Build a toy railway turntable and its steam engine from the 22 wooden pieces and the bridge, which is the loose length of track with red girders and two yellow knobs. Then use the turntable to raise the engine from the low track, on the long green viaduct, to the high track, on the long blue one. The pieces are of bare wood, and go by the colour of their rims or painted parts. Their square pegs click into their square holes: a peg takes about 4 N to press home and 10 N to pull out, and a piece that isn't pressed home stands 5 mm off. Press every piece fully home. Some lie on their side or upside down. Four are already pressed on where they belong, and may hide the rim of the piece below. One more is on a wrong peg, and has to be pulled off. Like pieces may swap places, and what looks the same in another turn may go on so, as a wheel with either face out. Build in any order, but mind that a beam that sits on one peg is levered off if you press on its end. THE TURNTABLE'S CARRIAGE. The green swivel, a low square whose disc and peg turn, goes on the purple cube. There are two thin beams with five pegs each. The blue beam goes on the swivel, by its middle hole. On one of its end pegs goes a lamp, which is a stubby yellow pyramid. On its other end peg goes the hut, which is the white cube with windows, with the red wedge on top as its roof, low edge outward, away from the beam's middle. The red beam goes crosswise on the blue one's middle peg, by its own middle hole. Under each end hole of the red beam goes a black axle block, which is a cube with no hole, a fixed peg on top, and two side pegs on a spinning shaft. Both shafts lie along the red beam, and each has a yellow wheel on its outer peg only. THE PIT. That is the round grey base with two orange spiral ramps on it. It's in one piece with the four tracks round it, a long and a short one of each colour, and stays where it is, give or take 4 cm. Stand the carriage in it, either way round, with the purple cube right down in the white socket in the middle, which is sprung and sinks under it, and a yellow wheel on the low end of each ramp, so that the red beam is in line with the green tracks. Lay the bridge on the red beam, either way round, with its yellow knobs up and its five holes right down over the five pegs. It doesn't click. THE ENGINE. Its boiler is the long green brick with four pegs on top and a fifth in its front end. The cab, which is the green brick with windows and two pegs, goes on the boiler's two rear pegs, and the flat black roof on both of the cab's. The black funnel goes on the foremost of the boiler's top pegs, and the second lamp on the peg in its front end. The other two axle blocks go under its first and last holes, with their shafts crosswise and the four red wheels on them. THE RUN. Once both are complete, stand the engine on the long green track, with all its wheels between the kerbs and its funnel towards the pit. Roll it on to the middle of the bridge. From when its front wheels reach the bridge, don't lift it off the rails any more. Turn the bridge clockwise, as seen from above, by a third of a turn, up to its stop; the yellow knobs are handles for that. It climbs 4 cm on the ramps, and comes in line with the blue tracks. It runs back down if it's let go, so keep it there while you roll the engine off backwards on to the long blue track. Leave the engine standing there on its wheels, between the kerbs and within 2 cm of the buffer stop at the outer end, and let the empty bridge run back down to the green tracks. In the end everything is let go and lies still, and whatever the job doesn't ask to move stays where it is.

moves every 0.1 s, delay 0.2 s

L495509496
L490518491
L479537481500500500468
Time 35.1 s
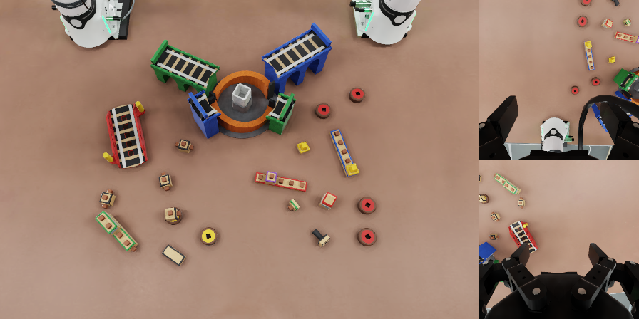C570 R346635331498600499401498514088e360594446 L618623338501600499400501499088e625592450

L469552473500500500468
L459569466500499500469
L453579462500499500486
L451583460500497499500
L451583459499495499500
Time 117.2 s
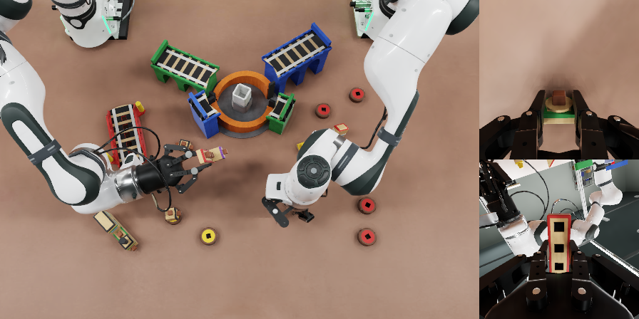C570 R477707328595486529468472590031e360646390 L534761305500600500440500580031e596644396

hold
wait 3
R502499502494502501490 L501490500
R505498502489503503490 L501480500
R508496503478506506490 L500470501500495502490
R510495506469509509490 L500461503501490504490
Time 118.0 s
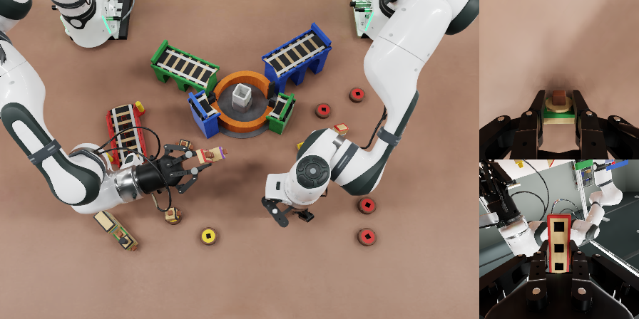C570 R477707327595487529469473591031e361645391 L534760305500600500440500580031e596644396

R511492509459509514490 L497457509503478508490
R510490512452510517490 L494456515506468512490
R508489512449508520490 L492460521509460515490
R506490512448506521490 L491465527512455517490
R505491511448503522490 L489469530514452517490
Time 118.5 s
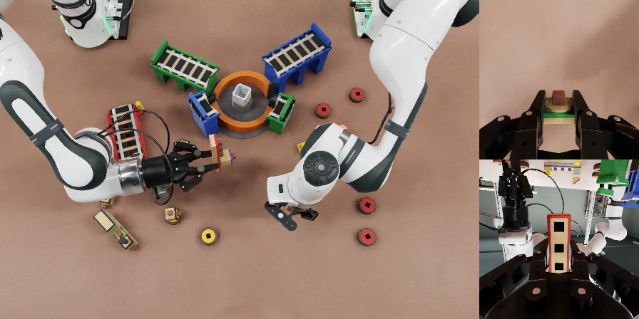C570 R483706326598507521478512597031e363635396 L532749303494600500424496564031e597639398

R504491509448501523490 L487472530516451517490
R504491508449498524490 L486475531518451516490
R504490507450495525490 L485476530519451516490
R503489507453492526490 L484476530521451515490
R502490507455489527490 L484476530523452514490
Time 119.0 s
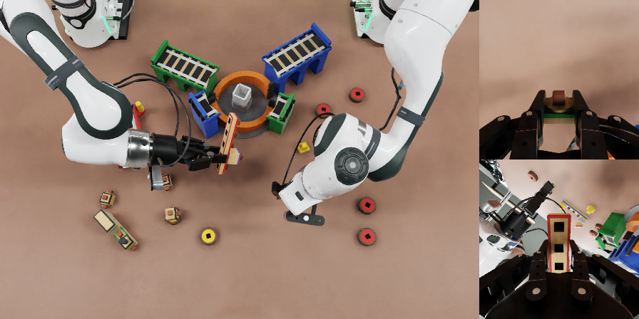C570 R487704328591542504469562572031e371616409 L526739309473596508404473506031e601631400

R500490505463488524490 L483476530525453513490
R498490503469489521490 L483475529527454513490
R495492501477492517490 L481475528529455512490
R493493499482494513490 L481474527530456511490
R492493499488496510490 L480473525531458510490
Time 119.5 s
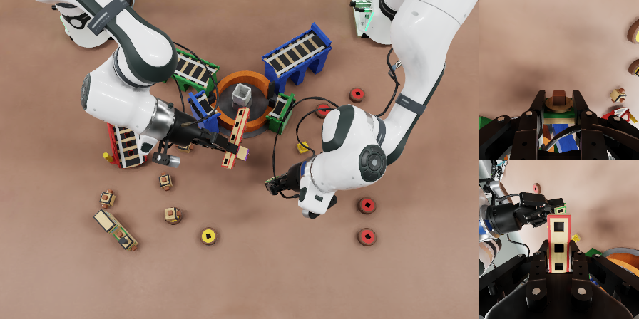C570 R492702331576564489441575531031e379609420 L517732317452587514425468442031e604626403

R491493498491497508490 L479471524531461509490
R491492498494499505490 L481471521527468508490
R491492498496501504490 L483472518523474507490
R491492499497501503490 L487473516515483505490
R492492499498502502490 L489474514509490503490
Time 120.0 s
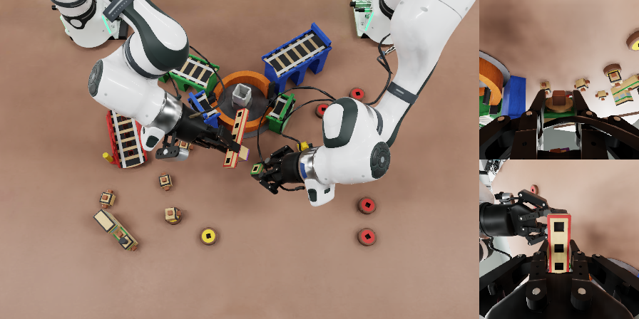C570 R493702331571569485433572518031e382608422 L506724323436575517464491407031e604624404

R492492500498502502490 L492477513505494502490
R493492501 L494479511503496502490
R495494502 L498484509502497502490
R497497502 L501489508501498502490
L503492507
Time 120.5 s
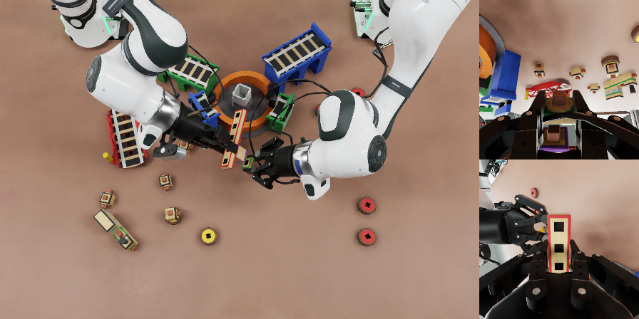C570 R491700330569570483432571516031e382607424 L501718326433572518474500403031e604622406

R500502500 L503493507501498501490
R501503499 L503493507501498501490
R502502498 L504493507501498501490
R503501498 L504494507
R503500498 L505496506
